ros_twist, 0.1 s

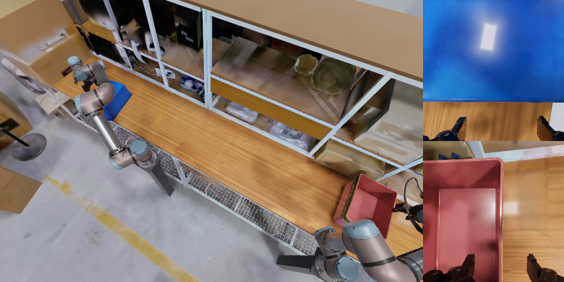R 409 -873 266, 5 8 -100, -7 -99 -8, 68. L 257 1458 127, 0 0 -100, -99 -17 0, 88. Camera -303 -58 1479, 41 25 -88, 51 -86 0

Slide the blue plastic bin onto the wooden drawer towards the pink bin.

right_twist: {linear: {x: 0.000, y: 0.000, z: 0.000}, angular: {x: 0.00, y: 0.00, z: 0.00}}
right_gripper: {position: 0.069}
left_twist: {linear: {x: 0.009, y: -0.053, z: -0.003}, angular: {x: 0.00, y: 0.00, z: 0.00}}
left_gripper: {position: 0.088}
